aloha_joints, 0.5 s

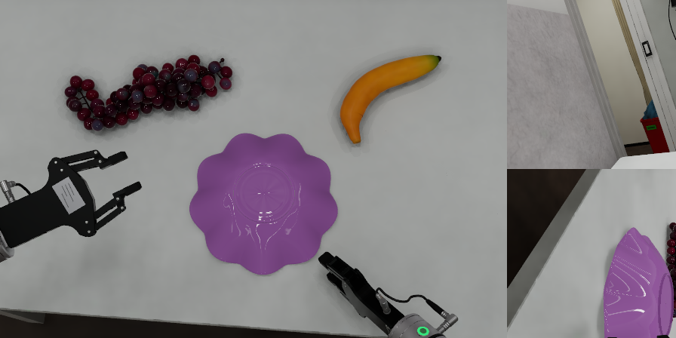R joints 13 98 28 70 -156 -13 -76, 347 -75 60, 56 64 -53, 35 40 85, 36. L joints 5 -96 85 71 -133 -73 121, 372 180 302, 58 -82 -1, -78 -55 -28, 30. Camera 180 10 984, 30 5 -95, 15 -99 0
[0.081, -1.680, 1.490, 1.241, -2.315, -1.267, 2.107, 0.47, 0.226, 1.713, 0.486, 1.226, -2.722, -0.222, -1.322, 0.57]

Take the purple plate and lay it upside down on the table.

[0.081, -1.680, 1.490, 1.241, -2.315, -1.267, 2.107, 0.48, 0.141, 1.528, 0.535, 1.541, -2.714, -0.087, -1.325, 0.57]
